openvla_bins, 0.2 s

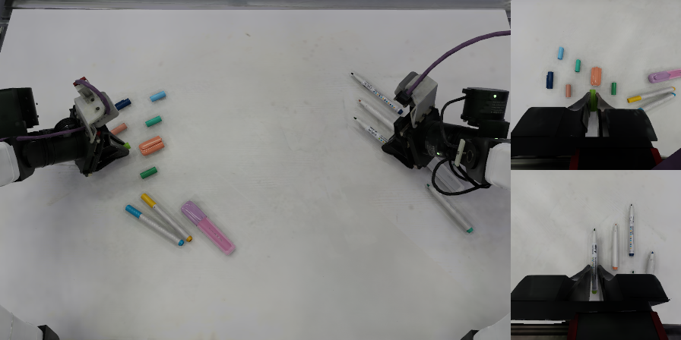R 250 -52 856, -59 -25 77, 69 -65 32, 10. L -245 -43 845, 72 -21 66, 55 75 -37, 12. Camera 802, -1 -41 -91

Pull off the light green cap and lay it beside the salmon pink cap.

128 130 132 127 128 127 0 125 129 134 129 127 127 0
